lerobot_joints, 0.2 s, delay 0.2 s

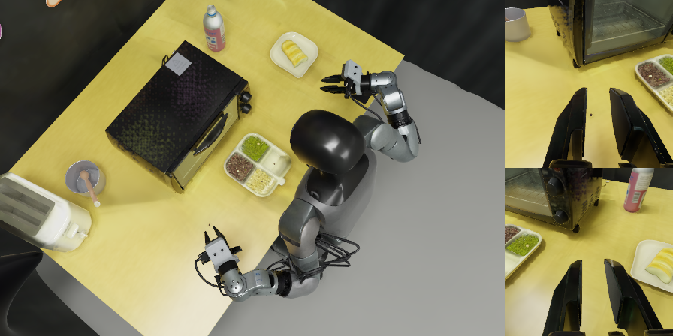R joints 20 -21 -57 -37 28 35 70, 179 -260 161, 83 43 -35, 46 -89 -2, 19. L joints 17 22 68 -39 -24 44 -76, 165 272 151, 85 -40 -35, -41 -91 3, 19. Camera -13 325 1232, 18 -23 -96, -79 -62 0
{"right_j1.pos": 19.7, "right_j2.pos": -20.9, "right_j3.pos": -56.9, "right_j4.pos": -37.4, "right_j5.pos": 28.4, "right_j6.pos": 35.1, "right_j7.pos": 70.2, "right_grip.pos": 23, "left_j1.pos": 17.2, "left_j2.pos": 21.7, "left_j3.pos": 67.6, "left_j4.pos": -38.8, "left_j5.pos": -24.3, "left_j6.pos": 44.4, "left_j7.pos": -76.2, "left_grip.pos": 23}

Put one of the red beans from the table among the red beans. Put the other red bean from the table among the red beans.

{"right_j1.pos": 20.3, "right_j2.pos": -22.2, "right_j3.pos": -50.8, "right_j4.pos": -38.5, "right_j5.pos": 23.0, "right_j6.pos": 34.9, "right_j7.pos": 68.7, "right_grip.pos": 22, "left_j1.pos": 19.4, "left_j2.pos": 25.7, "left_j3.pos": 60.5, "left_j4.pos": -37.2, "left_j5.pos": -21.8, "left_j6.pos": 42.3, "left_j7.pos": -72.0, "left_grip.pos": 22}
